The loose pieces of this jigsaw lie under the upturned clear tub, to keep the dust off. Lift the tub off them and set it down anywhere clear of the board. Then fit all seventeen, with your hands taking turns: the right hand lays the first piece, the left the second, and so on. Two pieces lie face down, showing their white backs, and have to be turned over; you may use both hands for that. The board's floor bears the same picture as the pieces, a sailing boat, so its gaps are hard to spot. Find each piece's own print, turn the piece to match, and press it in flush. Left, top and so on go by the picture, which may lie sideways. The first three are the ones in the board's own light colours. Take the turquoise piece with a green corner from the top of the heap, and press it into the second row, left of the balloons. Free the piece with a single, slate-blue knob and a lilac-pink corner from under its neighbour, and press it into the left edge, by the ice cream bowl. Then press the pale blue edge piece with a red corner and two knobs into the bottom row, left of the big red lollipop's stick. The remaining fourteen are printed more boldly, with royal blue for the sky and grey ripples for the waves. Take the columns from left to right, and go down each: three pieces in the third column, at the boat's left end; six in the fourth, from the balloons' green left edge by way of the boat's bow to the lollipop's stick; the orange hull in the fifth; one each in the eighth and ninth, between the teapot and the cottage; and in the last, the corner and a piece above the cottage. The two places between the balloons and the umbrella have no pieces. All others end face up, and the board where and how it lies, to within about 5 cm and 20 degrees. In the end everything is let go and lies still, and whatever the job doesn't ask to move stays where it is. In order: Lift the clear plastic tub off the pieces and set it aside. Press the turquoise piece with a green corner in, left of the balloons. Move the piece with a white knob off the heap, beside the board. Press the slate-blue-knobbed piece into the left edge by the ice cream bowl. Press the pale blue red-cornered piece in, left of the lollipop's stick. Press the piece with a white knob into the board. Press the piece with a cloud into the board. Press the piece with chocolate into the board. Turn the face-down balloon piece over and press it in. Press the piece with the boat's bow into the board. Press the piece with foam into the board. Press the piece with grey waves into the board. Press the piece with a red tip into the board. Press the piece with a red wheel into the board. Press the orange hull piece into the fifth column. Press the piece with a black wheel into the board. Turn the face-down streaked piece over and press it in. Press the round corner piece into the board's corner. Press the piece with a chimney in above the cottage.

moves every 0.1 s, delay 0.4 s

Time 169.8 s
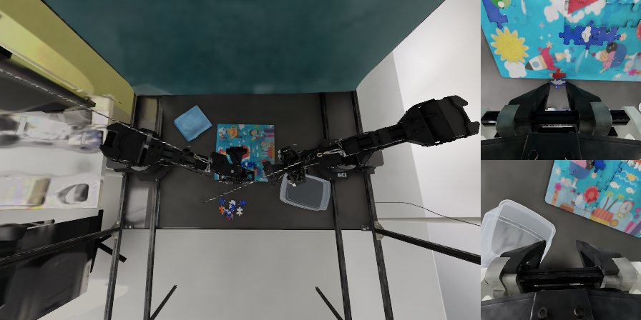C579 R549678275500600500465500594051 L493694268499600500600501499026

L511507511
L507502504
L504500503
L502500503
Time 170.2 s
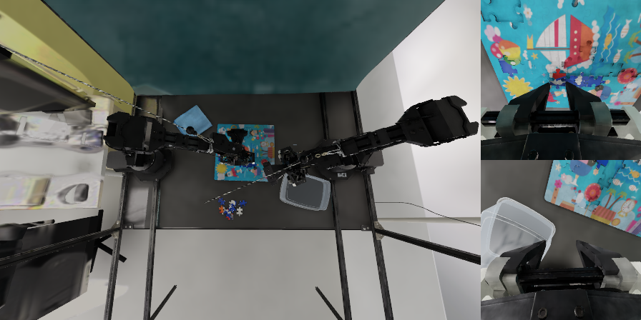C579 R549679275502600501464500593051 L494696285499600500600501500026

L502499503
L502499503
L502499502
hold
